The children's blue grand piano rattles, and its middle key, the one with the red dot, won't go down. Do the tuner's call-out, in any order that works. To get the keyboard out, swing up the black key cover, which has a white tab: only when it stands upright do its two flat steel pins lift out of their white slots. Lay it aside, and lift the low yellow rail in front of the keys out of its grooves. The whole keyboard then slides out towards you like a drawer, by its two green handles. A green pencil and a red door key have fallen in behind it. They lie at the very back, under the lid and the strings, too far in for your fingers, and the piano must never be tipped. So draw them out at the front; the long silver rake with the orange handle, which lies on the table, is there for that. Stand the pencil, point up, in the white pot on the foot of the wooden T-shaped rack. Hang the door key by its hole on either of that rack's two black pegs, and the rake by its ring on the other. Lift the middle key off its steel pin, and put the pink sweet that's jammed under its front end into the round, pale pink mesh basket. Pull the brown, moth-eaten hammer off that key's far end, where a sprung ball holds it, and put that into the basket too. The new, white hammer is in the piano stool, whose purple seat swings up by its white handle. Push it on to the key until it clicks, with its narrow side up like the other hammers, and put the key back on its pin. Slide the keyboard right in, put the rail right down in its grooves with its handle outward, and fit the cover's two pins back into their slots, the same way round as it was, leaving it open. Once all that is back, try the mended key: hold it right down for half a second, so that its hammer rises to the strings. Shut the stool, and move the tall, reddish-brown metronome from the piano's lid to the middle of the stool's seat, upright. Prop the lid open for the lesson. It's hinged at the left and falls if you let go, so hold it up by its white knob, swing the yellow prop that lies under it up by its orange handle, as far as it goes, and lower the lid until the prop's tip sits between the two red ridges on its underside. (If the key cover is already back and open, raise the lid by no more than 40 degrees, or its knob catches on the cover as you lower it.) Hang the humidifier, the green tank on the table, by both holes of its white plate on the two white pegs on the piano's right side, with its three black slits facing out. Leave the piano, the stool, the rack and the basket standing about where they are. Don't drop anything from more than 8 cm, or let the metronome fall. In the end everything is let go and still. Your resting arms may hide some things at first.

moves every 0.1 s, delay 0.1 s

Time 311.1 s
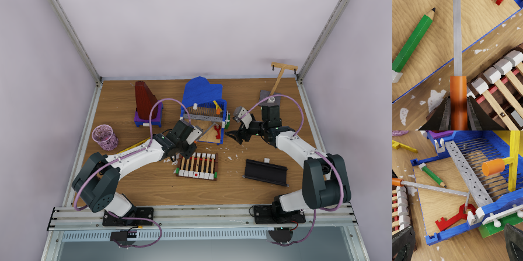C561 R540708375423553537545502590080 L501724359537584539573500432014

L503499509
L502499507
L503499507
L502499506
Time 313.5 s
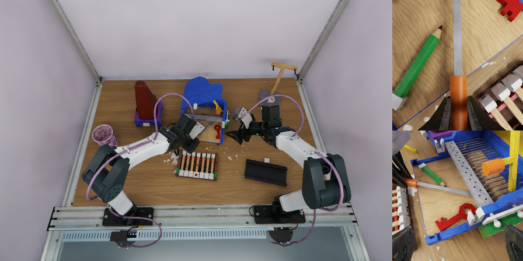C561 R540708375423553537545502590080 L503726365536585538573500431014

L494504490
L492504487
L490505485
L488504483
L487504484
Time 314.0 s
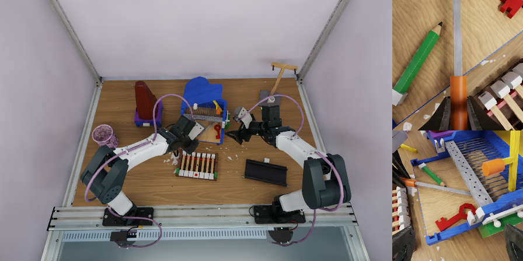C561 R540708375423553537545502590080 L502725364537585538573500431014

L486505484499502501490
L485506485
L485506486
L486507486499502501490
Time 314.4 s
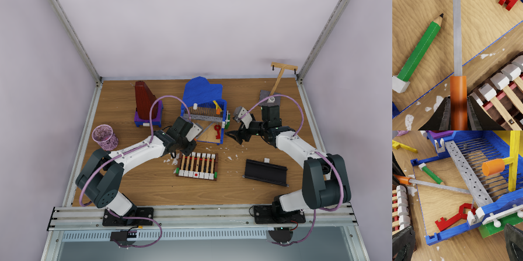C561 R540708375423553537545502590080 L500725362537584539572500431014

L486508486498503501490
L486508486498503501490
L486508486498503501490
L489508486498503501490
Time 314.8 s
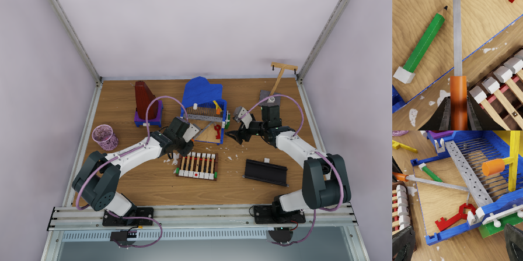C561 R540708375423553537545502590080 L497725361538584539572500430014

L492508486498502501490
L494508488498502501490
L494509488498502501490
L494509488
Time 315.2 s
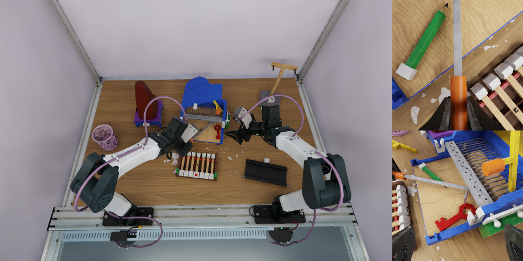C561 R540708375423553537545502590080 L497724361538584539571500430014

L494509488
L495507490
L497504494
L498504496
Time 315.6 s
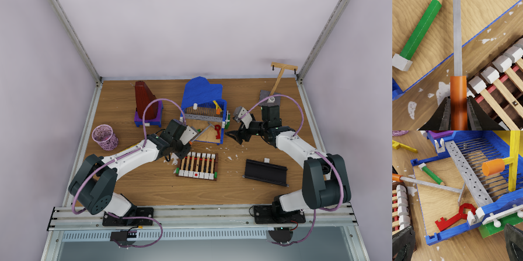C561 R540708375423553537545502590080 L495726359538584537570500429013

L500502498
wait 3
L495499499500498500490
L490498499500496500490
L491498506500496500490
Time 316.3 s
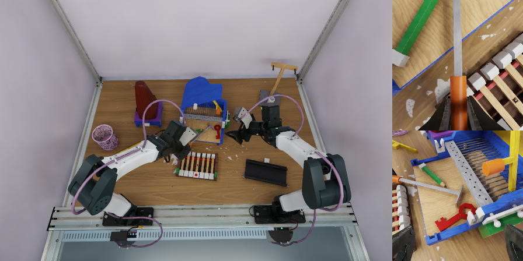C561 R540708375423553537545502590080 L495727358538585537570499429014

L494498514500496500490
L498500522499496501490
L503500526
L508497529
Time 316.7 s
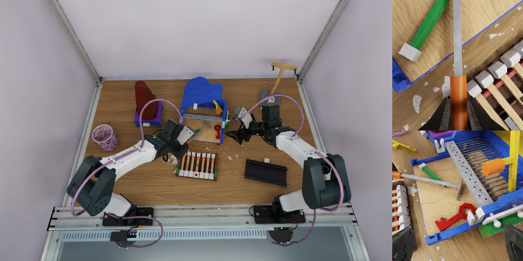C561 R540708375423553537544502590080 L492727360537585538572499431014

L508496529
L512496521
L517497514
L520498506
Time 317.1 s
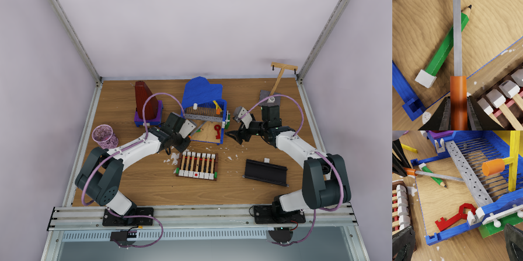C561 R540708375423553537544502590080 L494726367537585538573499432014

L521498503
L519499501
L514499501
L511500501
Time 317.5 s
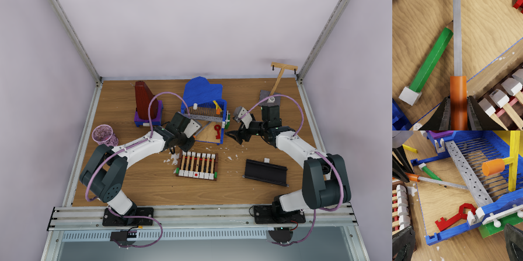C561 R540708375423553537544502590080 L500726366538585537571498430014

L510499501500497501490
L510500500
L509500500501497501490
L507501501501497502490
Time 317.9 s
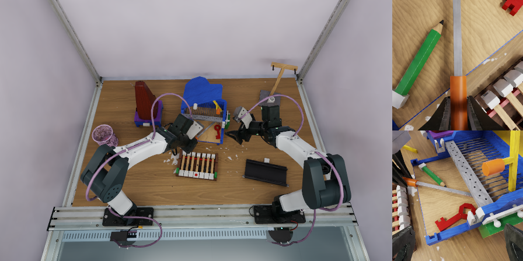C561 R540708375423553537544502590080 L502726365539585536571498429014

L505500503501497502490
L504500505501497501490
L502500506501497501490
L502500506501497501490
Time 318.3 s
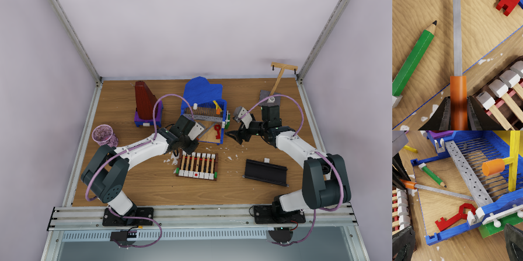C561 R540708375423553537544502590080 L503726364538585536571498429014

L502500506501497501490
L503500505
L503499505
L502499503
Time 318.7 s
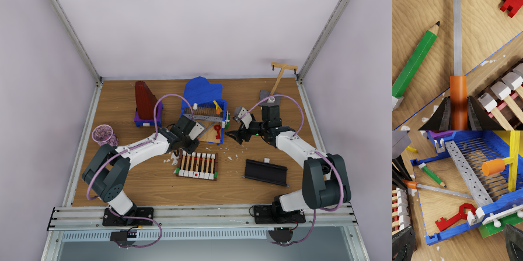C561 R540708375423553537544502590080 L503727364537585537572499431014

L501499502
hold
hold
hold
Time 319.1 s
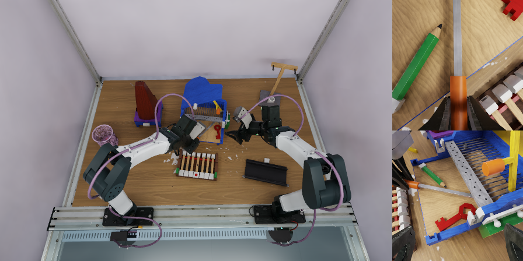C561 R540708375423553537544502590080 L503727365536585538573499432014

L500499499
L500500497499500500490
L499500495
L499501494
L497501493
L495501492498500501490
L493501491
L491501489
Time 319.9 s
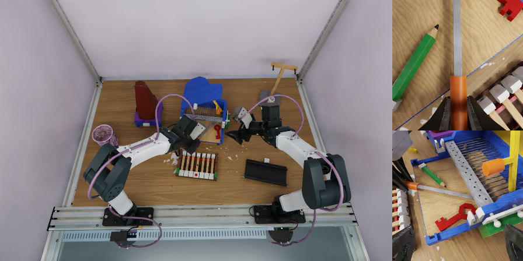C561 R540708375423553537544502590080 L504727365537585538573499432014

L489501487
L487501485
L485502484
L484504484
L482505484498501502490
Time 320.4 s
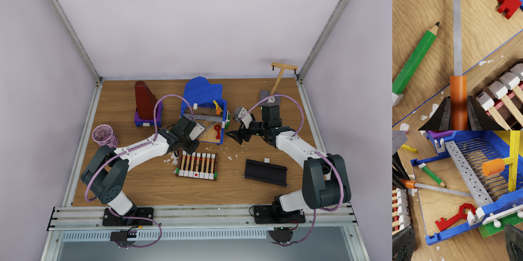C561 R540708375423553537544502590080 L503726364537585538573499432014

L481506485
L483505487
L484505488499502501490
L483505489499503501490
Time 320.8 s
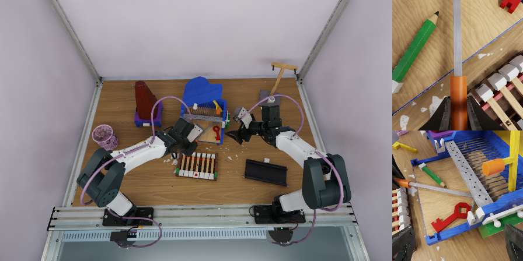C561 R540708375423553537544502590080 L501726361537585538573499432014

L483506489499503502490
L482506490498503501490
L483506489498503501490
L484506489498503501490
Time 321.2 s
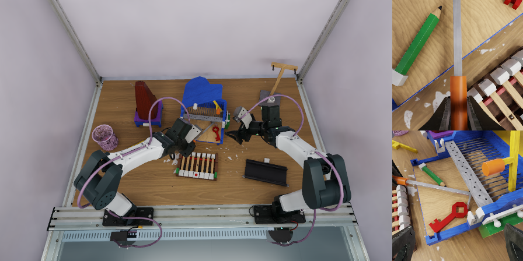C561 R540708375423553537544502590080 L499725361537585539572500431014

L487506489498503501490
L490506490498503501490
L491506490497503500490
L491506490497502500490
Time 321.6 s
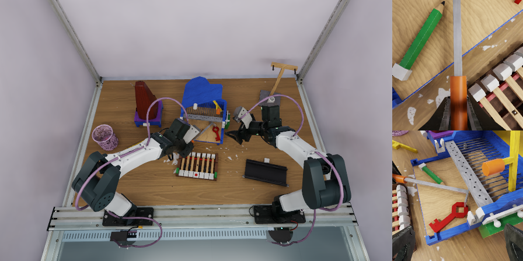C561 R540708375423553537544502590080 L498725360537584539572501430014

L492506491497502500490
L495505493
L497505495
L498505496
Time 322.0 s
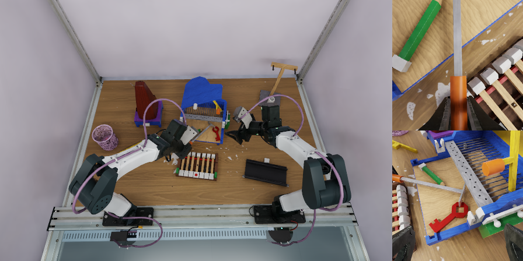C561 R540708375423553537544502590080 L496726359538584537571499429014

L498505497
L498505497
L498504497
L498504497
L498504497
L498504497
L498504497
L498504497
L499504497
L499504497
L498504497
L498504497
L499503497
L499503498
L499502498
L499502499
L499502499
L499502499
L499502499
L500502498
L499502499
L499502499
L499502499
L499502499
L494501501
L489500503
L488500507
L487499512
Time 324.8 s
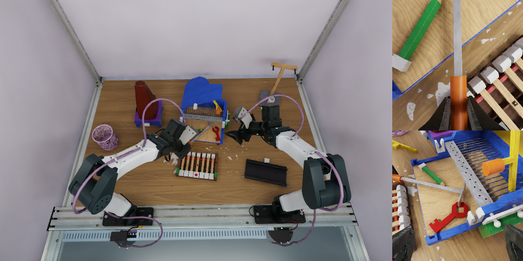C561 R540708375423553537544502590080 L495726359540584536570498428014

L490499519500500502490
L493498525501500502490
L499497529502500503490
L504495530503500503490
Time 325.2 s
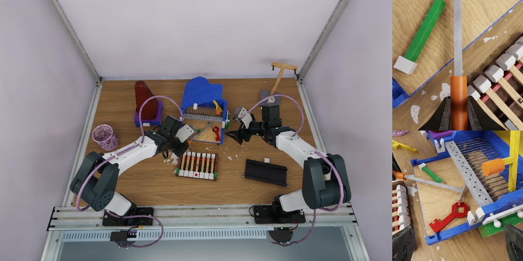C561 R540708375423553537544502590080 L494727361543585532566495425014

L510494524504499503490
L515492518504499502490
L517491513504499502490
L520489511505499501490
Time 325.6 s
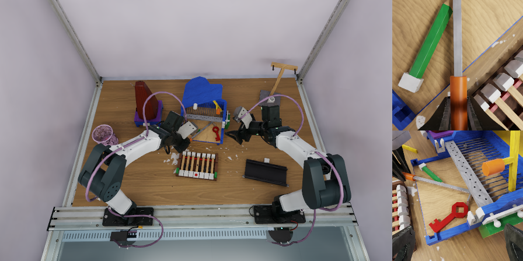C561 R540708375423553537544502590080 L495729365540587529565495424014

L521487509506499500490
L520487506506498499490
L517487507505498498490
L515487509505498497490
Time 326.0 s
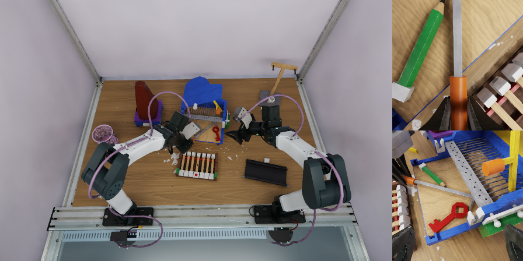C561 R540708375423553537544502590080 L498729364538588529565497424013

L513488508505499497490
L511489506504499497490
L511489505504499498490
L510490503504499498490
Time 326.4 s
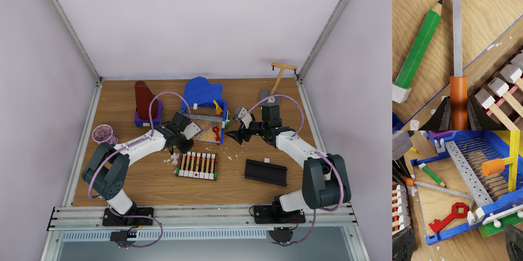C561 R540708375423553537544502590080 L498729364537588529565497424013

L510491501504499498490
L509491500504499498490
L507491498504500498490
L504492497503500498490
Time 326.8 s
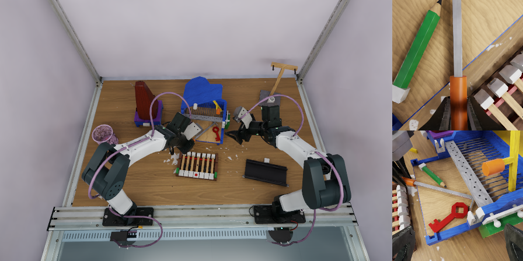C561 R540708375423553537544502590080 L498729364537588530566498425013

L502492496503500498490
L500492495503500498490
L498492495503500498490
L497491494503500498490
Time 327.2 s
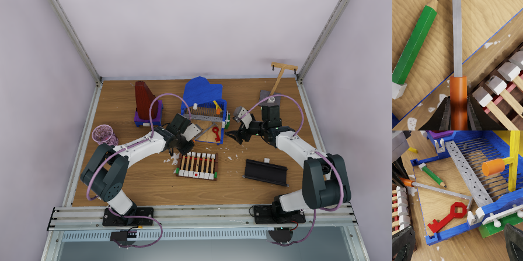C561 R540708375423553537544502590080 L498729363537588530566498425014

L497491495503500498490
L497491496503499498490
L497491497503499498490
L496491498503499498490
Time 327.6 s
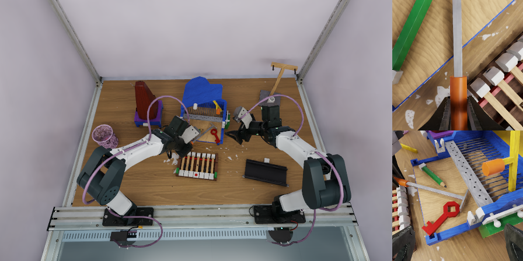C561 R540708375423553537544502590080 L496730360537588530565498424014

L495491499503499498490
L494490500503499498490
L494490500503499498490
L494490500503499498490
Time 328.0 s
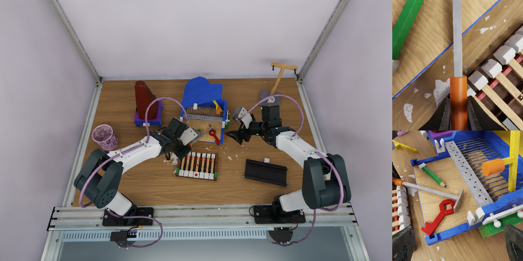C561 R540708375423553537544502590080 L495730358537588530565498424014

L493490501503499498490
L492490501503498498490
L494490503503498498490
L496490504504498498490
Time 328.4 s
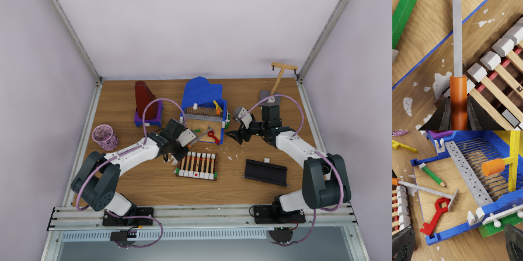C561 R540708375423553537544502590080 L493730356538588529564498423014

L498490506504498498490
L499490506504497498490
L499490507504497498490
L499490507504497498490
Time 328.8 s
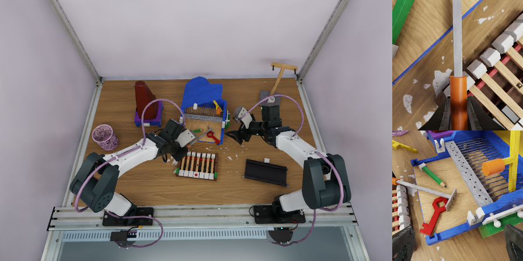C561 R540708375423553537544502590080 L492730356538588529564498423014

L500490507504497498490
L501490508504498498490
L501492508503498498490
L502492509504498498490
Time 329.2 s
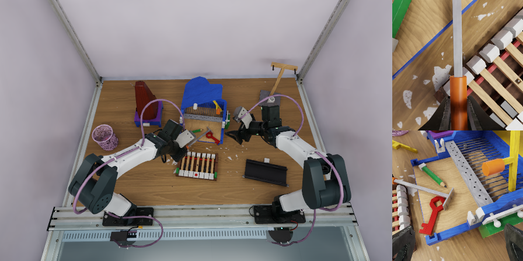C561 R540708375423553537544502590080 L491729355537588528564498423014

L503493509504498498490
L504493508504499498490
L504493507504499497490
L505493507504499497490
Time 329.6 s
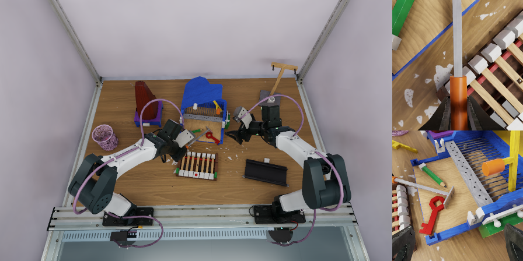C561 R540708375423553537544502590080 L491729355537588529565498424014

L505493507503500497490
L505494506503501497490
L505495505503501498490
L505495504502501498490
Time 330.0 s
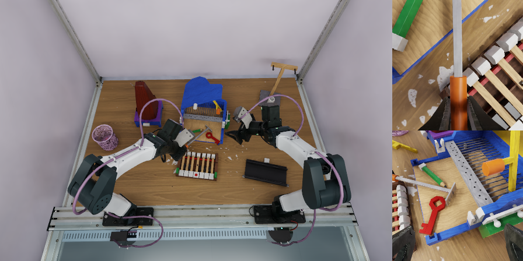C561 R540708375423553537544502590080 L491729356537588530566499425014

L504496502
L503497501
L503498500
L503498500
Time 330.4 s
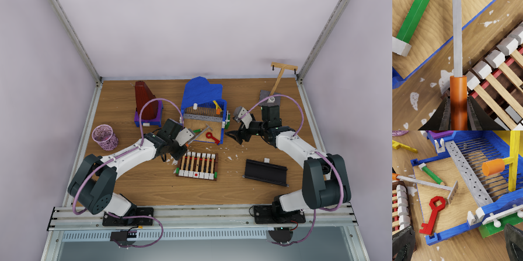C561 R540708375423553537544502590080 L491728357537587532566499425014

L505496497498495501490
L507494494497490502490
L509492492495484503490
L508493490494481505490
L505497490494478505490
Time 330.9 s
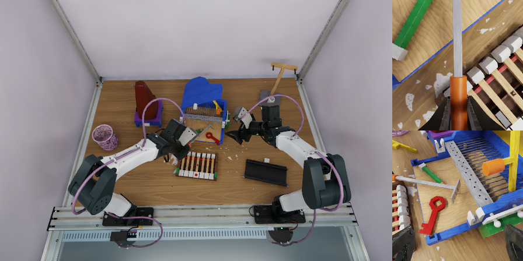C561 R540708375423553537544502590080 L495726356536587533571498429013

L501502490494476506490
L500507490494474506490
L500509491495474506490
L500508493496474506490
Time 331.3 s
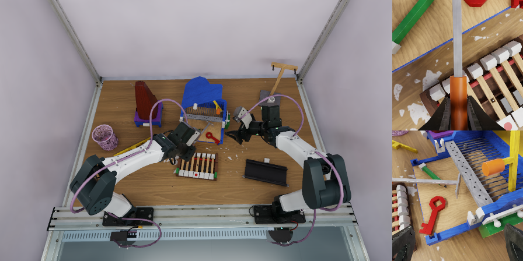C561 R540708375423553537544502590080 L498723354530588536582496443014

L500507493496474506490
L500506494497473506490
L499506494497473506490
L498506493497473506490
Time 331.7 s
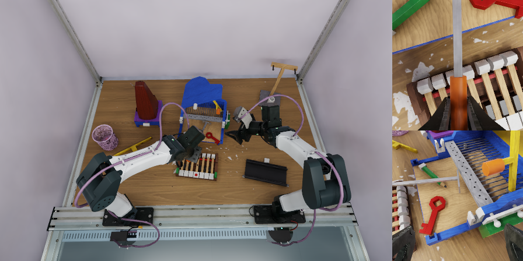C561 R540708375423553537544502590080 L502723352522589539592494462014

L497507493497474507490
L497507493498474507490
L498507493498475507490
L497508493499476507490
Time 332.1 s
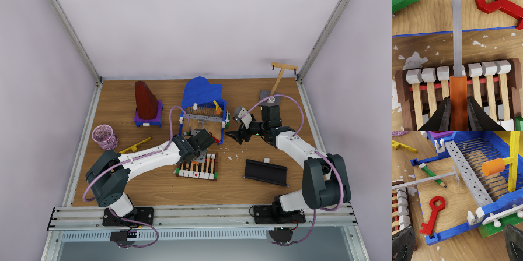C561 R540708375423553537544502590080 L505723351515590540598493480014

L497507494499477507490
L493507496500482508490
L492508496500484508490
L491508496500485509490
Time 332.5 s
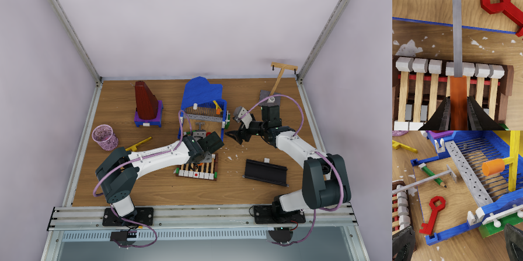C561 R540708375423553537544502590080 L508724349507591540600492500014

L492508496500486509490
L491509494501490509490
L487510493501493509490
L485509494501496509490
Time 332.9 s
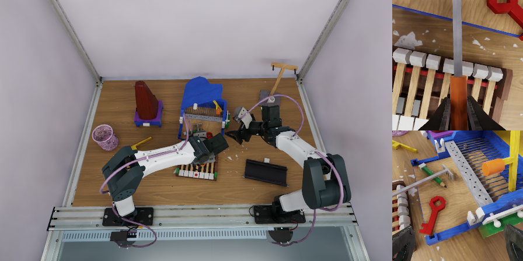C561 R540708375423553537544502590080 L510725348503592540599492510014

L484509495501497509490
L484510496501498510490
L484509496501498510490
L484510496501499510490
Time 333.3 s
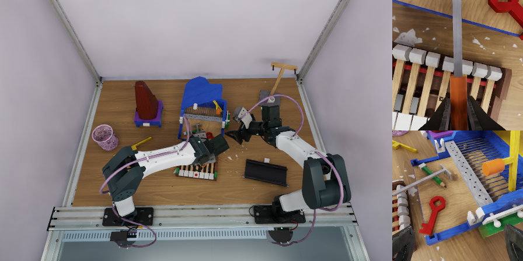C561 R540708375423553537544502590080 L510725348503591540599492513014

L484510496501499510490
L485510496500499509490
L487509497499499508490
L490508498499499506490
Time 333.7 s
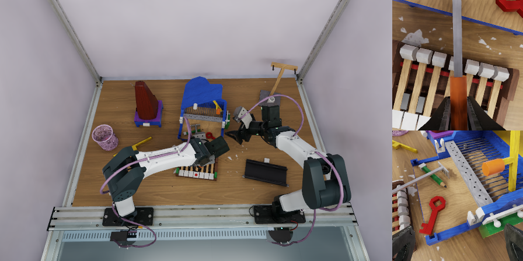C561 R540708375423553537544502590080 L508725347498591541599496513014

L495504499499500503490
L498501500
hold
hold
